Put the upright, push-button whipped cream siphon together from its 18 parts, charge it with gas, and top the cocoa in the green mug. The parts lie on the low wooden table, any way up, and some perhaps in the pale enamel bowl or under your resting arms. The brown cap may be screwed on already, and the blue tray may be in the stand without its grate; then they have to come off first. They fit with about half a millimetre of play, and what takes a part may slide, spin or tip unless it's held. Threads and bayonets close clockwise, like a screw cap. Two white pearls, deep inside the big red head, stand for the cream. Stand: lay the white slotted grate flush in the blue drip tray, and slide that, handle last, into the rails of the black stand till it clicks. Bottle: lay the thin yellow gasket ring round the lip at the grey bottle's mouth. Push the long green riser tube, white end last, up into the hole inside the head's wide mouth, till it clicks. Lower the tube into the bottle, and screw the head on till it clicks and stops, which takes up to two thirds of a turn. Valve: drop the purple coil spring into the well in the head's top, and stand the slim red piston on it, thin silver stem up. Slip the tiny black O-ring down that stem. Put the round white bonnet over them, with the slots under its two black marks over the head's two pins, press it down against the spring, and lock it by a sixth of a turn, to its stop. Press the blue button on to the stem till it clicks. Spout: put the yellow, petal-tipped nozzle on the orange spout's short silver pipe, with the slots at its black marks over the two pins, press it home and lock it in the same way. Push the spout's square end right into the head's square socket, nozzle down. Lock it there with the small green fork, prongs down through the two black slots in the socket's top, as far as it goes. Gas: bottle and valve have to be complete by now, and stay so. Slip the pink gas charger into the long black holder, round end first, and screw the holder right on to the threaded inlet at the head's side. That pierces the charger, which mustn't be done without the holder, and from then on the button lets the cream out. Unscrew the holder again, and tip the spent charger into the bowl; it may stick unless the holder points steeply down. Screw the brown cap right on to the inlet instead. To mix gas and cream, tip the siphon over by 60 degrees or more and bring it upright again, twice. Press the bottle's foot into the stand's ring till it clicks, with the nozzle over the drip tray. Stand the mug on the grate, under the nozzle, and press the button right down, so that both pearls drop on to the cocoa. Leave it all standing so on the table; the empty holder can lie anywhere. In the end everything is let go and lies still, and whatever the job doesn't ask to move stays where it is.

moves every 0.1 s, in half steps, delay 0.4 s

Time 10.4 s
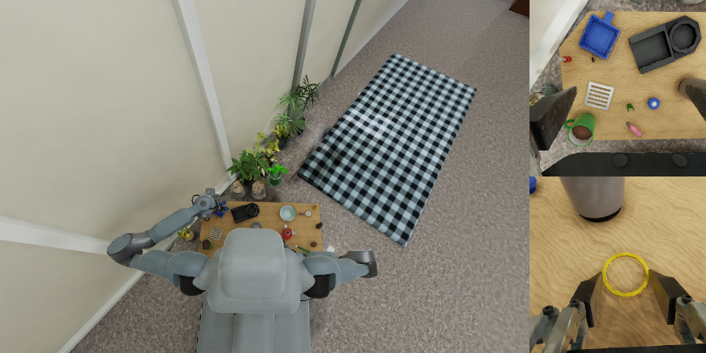C565 R511873308451571551572500569048e615756261 L439809341510597523599491493102e357733272

R465406453487472515500e528440484 L562546440530556468500e489444475
R473426472491478510500e520458485 L560552433531554468500
R481442487496484507500 L555552434531548470500
R480448491496484507500 L552550445537542472500
R482450496496482505500 L554548450541540471500
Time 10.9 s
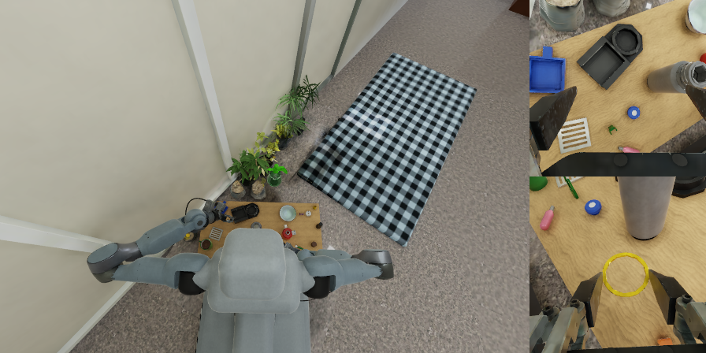C565 R505850295435570530555516582048e623742260 L455816334549582531579474445102e352721261

R482452505498482506500 L552548450541534471500
R483456507501484504500 L548548457541530471500
R484462510501484504500 L537542464535522478500
R484462511501484504500 L527536475526516483500
R483462520501484503500 L513522487513508492500
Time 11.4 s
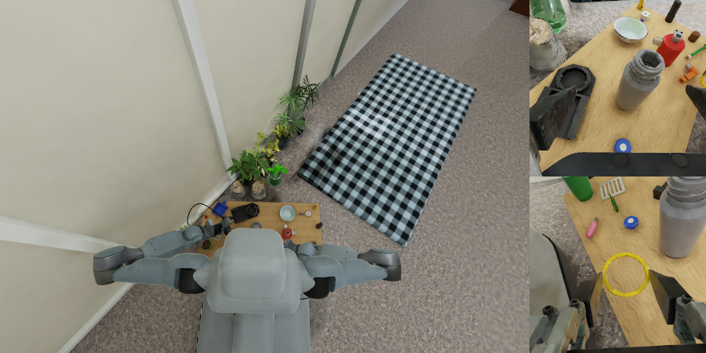C565 R500838292428567516540523589048e626735260 L470825321580551531543486411102e353726259

R480460521501484503500 L502514494e506518487
R479462527506488502500 L499504497e502506488
R480468529506490502500
R480472529506492502500
R482478534506494500500
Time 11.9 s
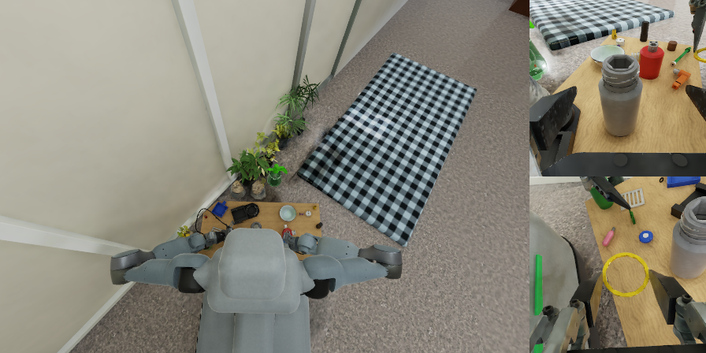C565 R496829294425566504527524593048e626734263 L476831316590534528530500405102e357740259

R486484535507496498500
R486488537509498497500
R489494539509500497500
R489496539509500497500
R491504546510502495500
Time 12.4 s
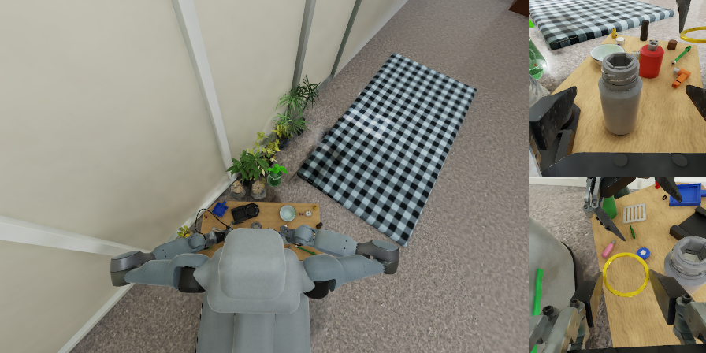C565 R492823301424565503521520596048e625736267 L477831316590534529530500405102e358741257

R492508550512504496500e488524511
R494514551513504494500e486526510
R496520549513506494500
R496524549513506494500
R500528546511506493500
